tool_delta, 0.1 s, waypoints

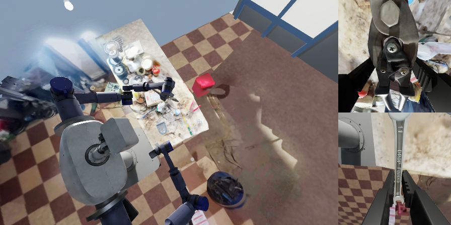R -65 1070 -30, 0 100 0, 83 0 55, 10. L -10 985 406, -3 100 6, -53 3 -85, 50. Camera 1144, 1 97 25, 100 -1 0

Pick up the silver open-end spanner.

R504499500500501500490 L502516489499500491459
